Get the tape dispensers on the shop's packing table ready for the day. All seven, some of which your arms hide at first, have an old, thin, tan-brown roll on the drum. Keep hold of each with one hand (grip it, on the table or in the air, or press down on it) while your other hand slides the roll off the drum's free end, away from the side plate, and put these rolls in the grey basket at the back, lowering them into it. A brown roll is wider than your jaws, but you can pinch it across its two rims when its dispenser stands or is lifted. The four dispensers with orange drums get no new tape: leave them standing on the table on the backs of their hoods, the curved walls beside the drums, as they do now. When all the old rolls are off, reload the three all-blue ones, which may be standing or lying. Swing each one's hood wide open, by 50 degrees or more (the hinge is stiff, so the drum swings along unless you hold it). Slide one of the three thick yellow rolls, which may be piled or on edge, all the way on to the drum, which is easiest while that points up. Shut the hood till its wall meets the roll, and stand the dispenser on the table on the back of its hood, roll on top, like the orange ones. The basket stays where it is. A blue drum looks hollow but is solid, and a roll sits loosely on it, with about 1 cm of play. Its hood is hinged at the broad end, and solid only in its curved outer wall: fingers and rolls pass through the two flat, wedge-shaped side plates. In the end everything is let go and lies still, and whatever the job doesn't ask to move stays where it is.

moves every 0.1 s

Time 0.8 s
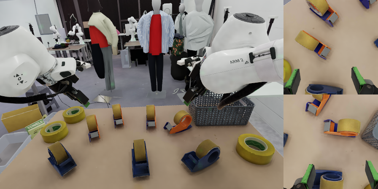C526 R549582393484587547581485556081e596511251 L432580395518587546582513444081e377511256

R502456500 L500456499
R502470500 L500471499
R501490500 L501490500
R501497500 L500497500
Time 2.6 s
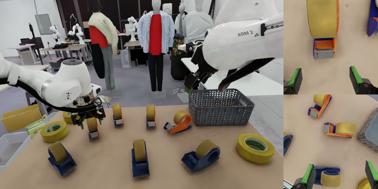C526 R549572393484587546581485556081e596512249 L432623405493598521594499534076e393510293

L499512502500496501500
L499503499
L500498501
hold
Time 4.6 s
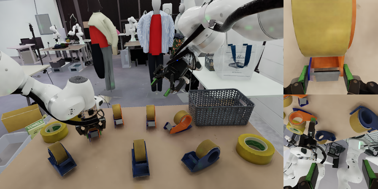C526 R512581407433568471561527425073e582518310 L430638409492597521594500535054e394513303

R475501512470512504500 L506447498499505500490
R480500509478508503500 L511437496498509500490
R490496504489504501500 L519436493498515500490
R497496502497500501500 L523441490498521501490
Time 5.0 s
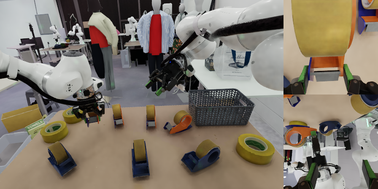C526 R506581410428557461552507415073e579525321 L435613407495598521598501518054e393509291

R499498501 L532461488498527501490
L535476487498531501490
L534493488499529500490
L529496490499526500490
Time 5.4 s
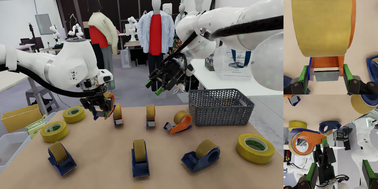C526 R505581410428557461552507415073e579526321 L449604401501598520597504475054e393509286

L533495489500531500490
L540495486501536500490
L544495485502538500490
L542496486503537500490
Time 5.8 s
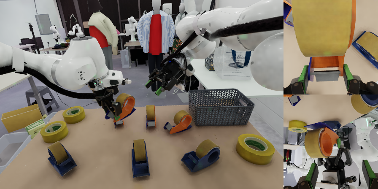C526 R505581410428557461552508415073e579526322 L462603395509598519576506435054e394509285

L533496490503528500490
L524497493502520500490
L510499498501510500490
L504499501
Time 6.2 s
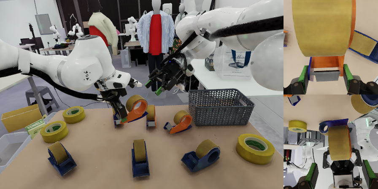C526 R505581410428557461552508415073e579526322 L472602392514597518552508415054e395509286

L500499502
L502499501
L502499501
L502499501
hold
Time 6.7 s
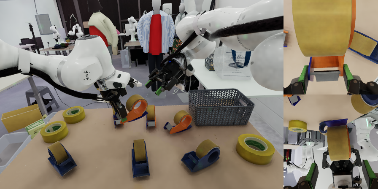C526 R505581410428557461552508415073e579526322 L472602392515597518552508415054e395509286

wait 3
R492506496500500501494
R484512492499499501494
R480517491499499501492
R482515492
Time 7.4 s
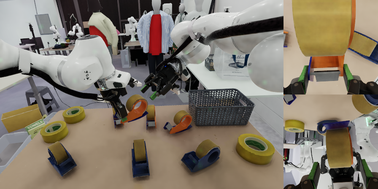C526 R499586407427555459553507416065e578526322 L473602392515597518552508415054e395509286

R490509495500501501495
R494505496
R497501498
hold
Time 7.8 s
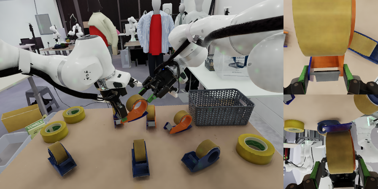C526 R497588406427554459553508415062e577526321 L473602392515597518552508415054e395509286

R500500499500500500460
R500500499500500500460
R500500499500500500460
R500500499500500500460
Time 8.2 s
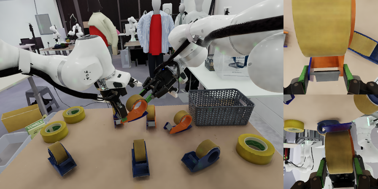C526 R497588406427554459553508415045e577526321 L473602392515597518552508415054e395509286

R500500500500500500460
R500500500500500500460
R500500500500500500460
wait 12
R496498509
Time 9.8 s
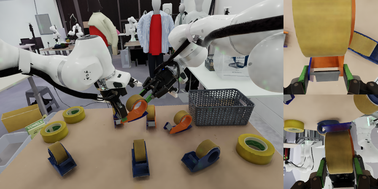C526 R497587406427554459553508415045e577527322 L473602392515597518552508415054e395509286

R491495518501500500490
R486495526
R484496527
R501485528501499499490
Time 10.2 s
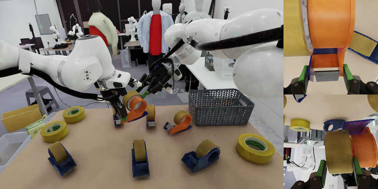C526 R492586416427555460553509416045e575533329 L473602392515597518552508415054e395509286

R518472529502499499490
R546478528512495494490
R559495527522491490490
R562508526525488487490 L490501503499491500490
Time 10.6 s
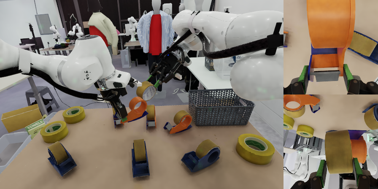C526 R508579426434567466559519422045e578537333 L473602392515597518552508415054e395509286

R561506525524487487490 L480502507498481499490
R564506527523486486490 L466503513498471500490
R564506527523486485490 L460503514497465500490
R563506527522485484490 L458504515498463500490
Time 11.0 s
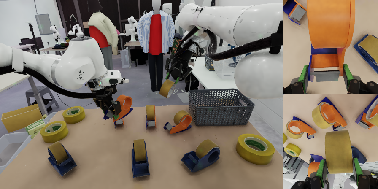C526 R537582439458589484581529448045e580535332 L458603397508598519585503447054e394509286

R563505526521484484490 L459504515499463499490
R563506526519483483490 L465504513500469500490
R563507527518483482490 L470503511500474500490
R559513524516484482490 L471507511501472500490
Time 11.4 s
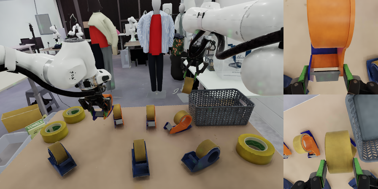C526 R563584450483599503596517478045e582532329 L444605403500598519600502491054e393509287

R555519523514485482490 L467513513501469500490
R540527515510489487490 L469534513502472500490
R525529510506493492490 L473550512503476499490
R515540505504496495490 L483562508502484499490
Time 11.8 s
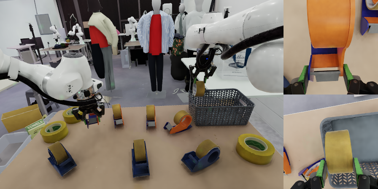C526 R578595455498599514600503493045e582529326 L432621407494598520596500529054e393510294

R513549506503497495490 L489559506502491500490
R506554503502498497490 L496542504502495501490
R502550502 L498531503501497501490
R500534501 L498518502
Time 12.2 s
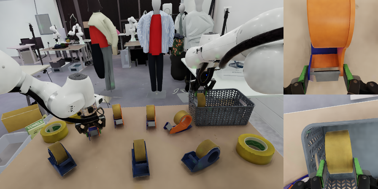C526 R581616456501599516600499495045e582530327 L430638408492598520593500536054e394513303

R499524501 L499514502
R499509501500500500514 L501507501501500500522
R499503501500500500513 L500502500501500500522
R500499502500500500513 L500501500501500500522
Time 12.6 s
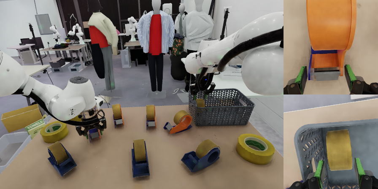C526 R581620456501599516600499495054e581531328 L430641408492598520593500536066e394513305

R500499501500500500508 L499500500501500500515
R500488500 L501487497500500500506
R500476500 L502473494
R500458498 L501455489499499500491
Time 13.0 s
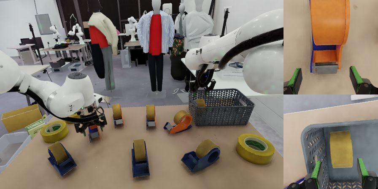C526 R580613456501599516600500496058e582530327 L430633407492597521593500536075e394512300

R501450497 L499448486499498499491
R501460498 L493449474497492498476
R501474499 L488454464496487496483
R501493500 L482475449494482496472
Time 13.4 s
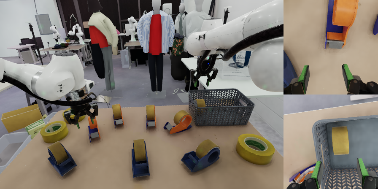C526 R580599455501599516600500496058e583528325 L427613396493599515587498550050e391508281

L478493441493479495481
L478511439493479495478
L480514444495479495488
L487519462496486498489
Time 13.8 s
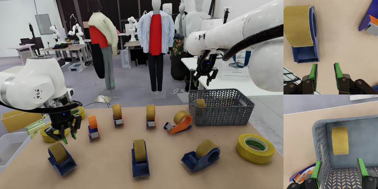C526 R581599455501599516600500495058e583528325 L418616372496600505568499573026e388509263

L493522480498493499500
L500514497
L500505500
L500497501
